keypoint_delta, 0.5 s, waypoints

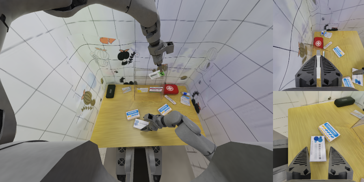R 56 694 171, -48 87 15, 29 -1 96, 97. L 200 395 511, 40 90 16, 3 17 -99, 15. Base. Head 0 53. Camera 745, 0 80 60, 100 0 0

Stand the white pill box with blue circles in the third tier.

R500528499501501504498501496 L500535503499499504500501495 B500500500 E500499
